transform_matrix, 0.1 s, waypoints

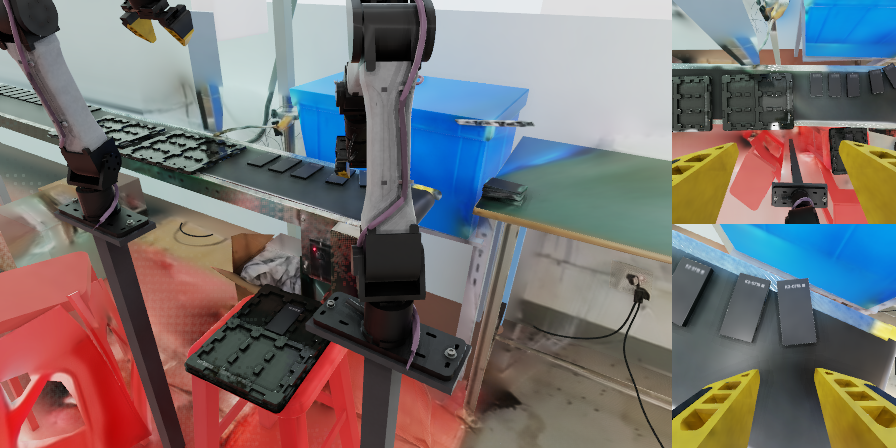R 379 -65 51, 47 21 -86, 43 -90 2, 51. L 271 359 310, 46 2 -89, 3 -100 0, 94. Camera -407 -476 439, 74 45 -50, 52 -86 0
right matrix: 0.770 0.430 0.472 0.379 0.377 -0.903 0.206 -0.065 0.515 0.019 -0.857 0.051; gripper: 0.051
left matrix: 0.889 0.034 0.456 0.271 0.029 -0.999 0.017 0.359 0.456 -0.002 -0.890 0.310; gripper: 0.094

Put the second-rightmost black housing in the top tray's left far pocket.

right matrix: 0.737 0.462 0.493 0.406 0.386 -0.887 0.254 -0.057 0.555 0.003 -0.832 0.063
left matrix: 0.889 0.034 0.457 0.271 0.029 -0.999 0.017 0.359 0.457 -0.001 -0.890 0.310
